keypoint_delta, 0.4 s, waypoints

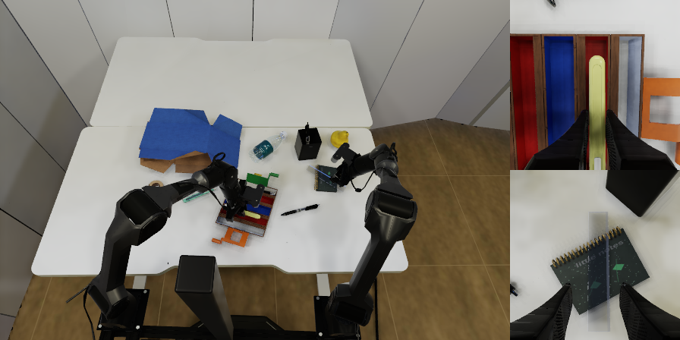R 316 927 584, -38 88 27, 60 1 80, 42. L -15 938 443, 24 97 -7, -29 0 -96, 14. Camera 997, 2 84 54, 100 -3 0

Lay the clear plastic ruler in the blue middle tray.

R491529513498502496504502503 L501514499502499505499499496
